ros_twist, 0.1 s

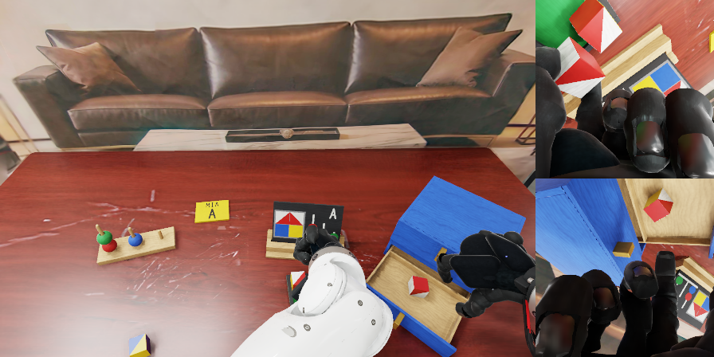R 393 -320 147, -10 13 -99, -99 9 11, 44, tips -61 -128 167, -32 -177 166, -30 -151 102, -14 -149 95, -3 -130 70. L 480 -107 50, 0 1 -100, 100 8 0, 26, tips -25 137 201, -10 163 189, -1 133 118, 2 131 100, 14 126 83. Camera 165 -9 616, 73 1 -68, 1 -100 0

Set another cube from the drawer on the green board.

right_twist: {linear: {x: 0.000, y: 0.000, z: 0.000}, angular: {x: 0.00, y: 0.00, z: 0.00}}
right_gripper: {position: 0.048}
right_thumb: {thumb_x: 0.000, thumb_y: 0.000, thumb_z: 0.000}
right_index: {index_x: 0.000, index_y: 0.000, index_z: 0.000}
right_middle: {middle_x: 0.000, middle_y: 0.000, middle_z: 0.000}
right_ring: {ring_x: 0.000, ring_y: 0.000, ring_z: 0.000}
right_little: {little_x: 0.000, little_y: 0.000, little_z: 0.000}
left_twist: {linear: {x: 0.002, y: 0.001, z: -0.058}, angular: {x: 0.00, y: 0.00, z: 0.00}}
left_gripper: {position: 0.009}
left_thumb: {thumb_x: 0.000, thumb_y: 0.000, thumb_z: 0.000}
left_index: {index_x: 0.000, index_y: 0.000, index_z: 0.000}
left_middle: {middle_x: 0.000, middle_y: 0.000, middle_z: 0.000}
left_ring: {ring_x: 0.000, ring_y: 0.000, ring_z: 0.000}
left_little: {little_x: 0.000, little_y: 0.000, little_z: 0.000}
